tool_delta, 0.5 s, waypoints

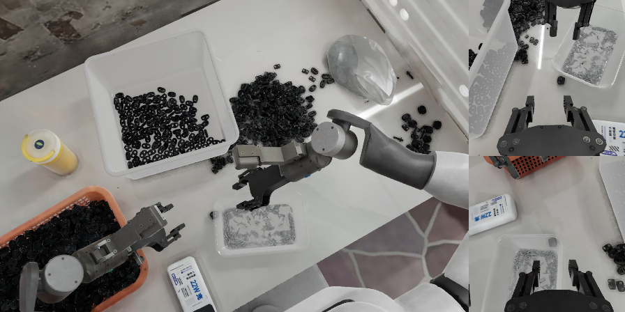R 13 914 179, -68 69 -25, -18 18 97, 40. L -127 874 124, 61 64 48, 54 11 -84, 40. Camera 1016, 0 96 28, 100 0 0

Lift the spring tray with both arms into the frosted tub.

R463510480494500509501 L524568539485491519499
